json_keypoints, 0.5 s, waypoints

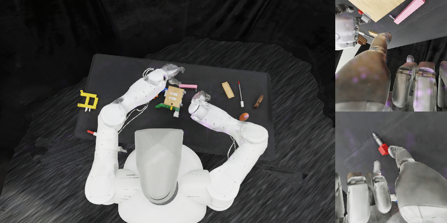R 482 -240 43, 8 -56 -83, -99 -12 -2, 32, tips -46 -75 199, -44 -114 199, -24 -78 98, -3 -82 92, 18 -87 80. L 610 -85 149, 8 -41 -91, 97 -18 17, 57, tips -51 61 200, -50 128 200, -25 75 101, -5 78 96, 15 80 86. Camera 42 -27 1288, 30 1 -96, 2 -100 -1
{"right": {"points": [472.5, -173.3, 142.5, 507.9, -237.1, 43.8, 456.7, -243.2, 42.8], "thumb": [-46.2, -75.2, 198.9], "index": [-43.6, -114.2, 199.0], "middle": [-23.6, -78.0, 98.2], "ring": [-2.6, -81.6, 91.9], "little": [17.5, -86.7, 80.2]}, "left": {"points": [600.4, -36.3, 258.4, 647.2, -92.3, 155.7, 572.6, -78.2, 142.9], "thumb": [-51.1, 60.7, 199.9], "index": [-50.3, 128.1, 200.1], "middle": [-25.4, 74.9, 100.6], "ring": [-5.2, 77.6, 96.0], "little": [15.2, 80.4, 85.8]}}

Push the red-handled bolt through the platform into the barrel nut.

{"right": {"points": [473.2, -181.9, 121.0, 508.7, -245.9, 22.3, 456.2, -251.9, 21.4], "thumb": [-45.9, -75.9, 198.7], "index": [-43.5, -114.1, 199.0], "ring": [-2.7, -81.7, 91.8]}, "left": {"points": [600.4, -36.3, 258.3, 648.3, -92.6, 155.8, 571.3, -78.0, 142.6], "thumb": [-50.8, 61.3, 199.8], "index": [-50.1, 127.6, 200.1], "little": [15.2, 80.5, 85.7]}}
